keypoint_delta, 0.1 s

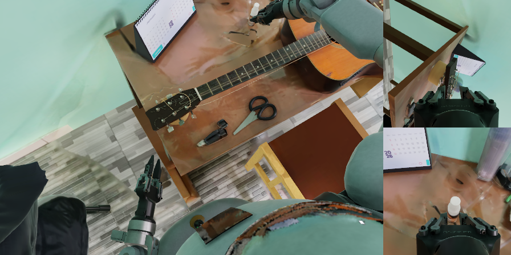R 212 1026 705, -43 82 38, 66 0 75, 24. L -109 1017 206, 13 17 98, -47 -85 21, 31. Camera 1111, 0 96 29, 100 0 0

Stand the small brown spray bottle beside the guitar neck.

R516465457513497520481496484 L500500500498496501502504499
